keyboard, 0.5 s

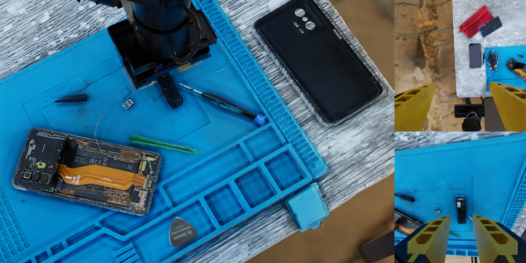R -41 629 293, -4 100 -3, 89 5 46, 38. L -467 360 -16, -22 89 41, 88 0 48, 94. Camera 667, 0 95 32, 100 0 0

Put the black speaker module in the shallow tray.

R> d1 x1
